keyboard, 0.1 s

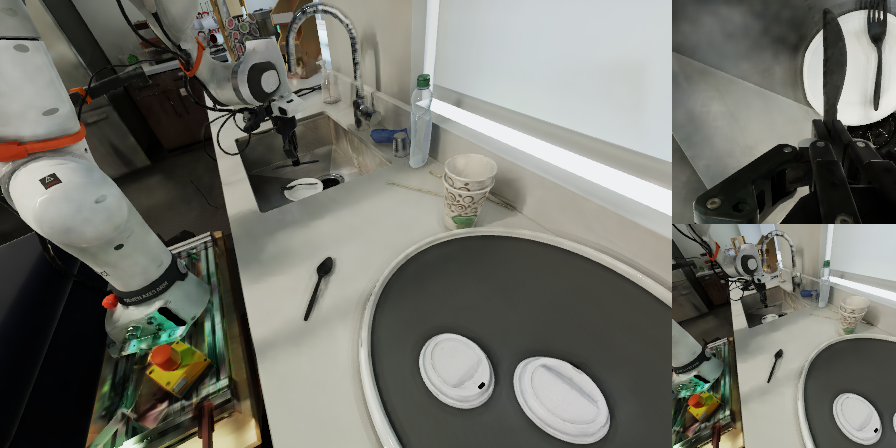R -202 438 802, 0 100 -1, -1 1 100, 9. Camera 435, -10 67 73, 99 15 0

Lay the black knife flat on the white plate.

> a3 f16 w9 q2 x9
